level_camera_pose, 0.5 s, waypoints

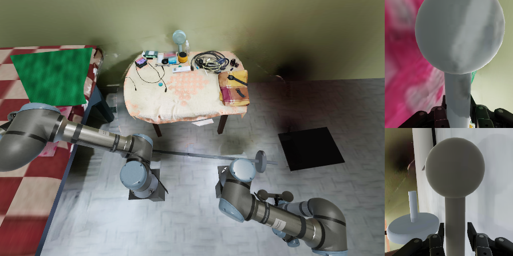R 644 1420 164, 4 40 92, -4 92 -39, 39. L -986 878 568, 23 42 88, -2 -90 43, 33. Camera 1469, -1 88 48, 100 1 0
R661855291504540592496592461039 L253719392523542588498410543033

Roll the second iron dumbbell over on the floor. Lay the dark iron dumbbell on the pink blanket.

L252720392521545587500411546000
